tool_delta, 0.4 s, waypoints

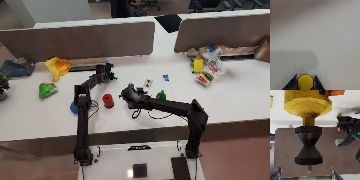R -36 736 518, -13 51 85, -99 -1 -14, 59. L -210 894 780, 33 65 69, 90 0 -44, 18. Camera 913, -2 82 57, 100 2 0

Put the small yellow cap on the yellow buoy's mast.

R498488497495528546501 L519509476500501500482
